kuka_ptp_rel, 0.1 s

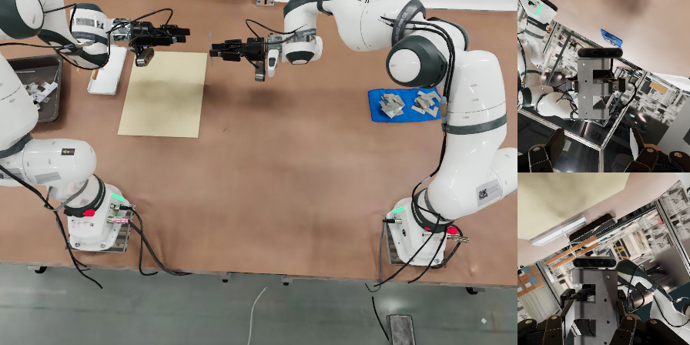R joints 27 49 20 -87 109 127 61, 491 172 221, -5 100 -2, -88 -4 47, 51. L joints 5 22 -5 -126 -88 93 -59, 519 258 253, 3 -100 -1, 88 3 -48, 76. Camera -285 1 1067, 37 0 -93, 4 -100 2

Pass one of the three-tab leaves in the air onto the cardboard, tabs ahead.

R: PTP_REL {A1 -0.01, A2 0.02, A3 0.03, A4 -0.04, A5 0.17, A6 0.05, A7 -0.28}
R: GRIP(31.8)
L: GRIP(75.7)
